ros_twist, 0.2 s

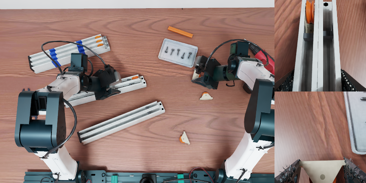R 399 -192 41, 24 68 -70, 95 -32 1, 49. L 356 130 39, 19 -69 -70, -97 -26 0, 42. Camera 21 10 900, 34 4 -94, 1 -100 -4

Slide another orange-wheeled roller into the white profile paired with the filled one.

right_twist: {linear: {x: 0.000, y: 0.017, z: 0.013}, angular: {x: -0.64, y: -0.07, z: 0.29}}
right_gripper: {position: 0.007}
left_twist: {linear: {x: 0.000, y: 0.000, z: 0.000}, angular: {x: 0.00, y: 0.00, z: 0.00}}
left_gripper: {position: 0.000}
